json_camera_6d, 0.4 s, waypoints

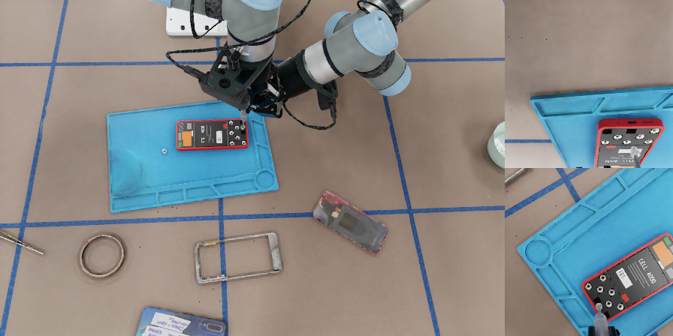R -13 -125 804, -6 41 91, -88 -45 14, 15. L -16 -140 874, -75 31 58, 6 91 -40, 22. Camera 805, 5 -41 -91
{"right": {"position": [-0.013, -0.125, 0.804], "rotation": [-0.467, 0.795, -0.387, -0.882, -0.449, 0.143], "gripper": 0.015}, "left": {"position": [-0.016, -0.140, 0.874], "rotation": [0.654, 0.270, 0.707, 0.059, 0.913, -0.403], "gripper": 0.022}}

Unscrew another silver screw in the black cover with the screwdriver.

{"right": {"position": [-0.012, -0.125, 0.803], "rotation": [-0.468, 0.795, -0.387, -0.882, -0.449, 0.144], "gripper": 0.000}, "left": {"position": [-0.014, -0.146, 0.858], "rotation": [0.655, 0.269, 0.706, 0.060, 0.913, -0.403], "gripper": 0.022}}
